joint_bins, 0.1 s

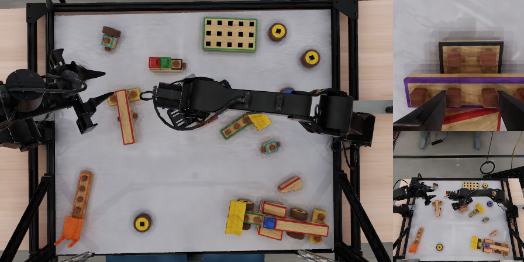R joints -9 130 108 -68 0 53, 69 -24 46, 0 0 -100, 46 -89 0, 45. L joints 24 48 42 -32 0 0, 113 202 203, 32 -73 -60, 91 40 0, 45. Camera 0 -11 858, 0 0 -100, -1 -100 0

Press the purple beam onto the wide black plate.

129 127 132 124 128 131 0 128 128 128 128 128 128 145
